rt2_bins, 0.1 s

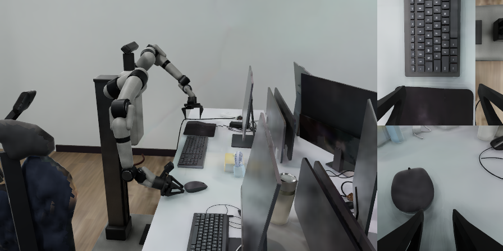R 320 -432 30, 91 21 -35, 23 -97 -1, 35. L 306 262 136, 8 -42 -90, -100 -1 -8, 89. Camera 496 -1749 822, -10 93 -34, 99 11 0

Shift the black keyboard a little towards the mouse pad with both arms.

0 124 128 137 128 129 128 152 128 128 126 128 129 132 0
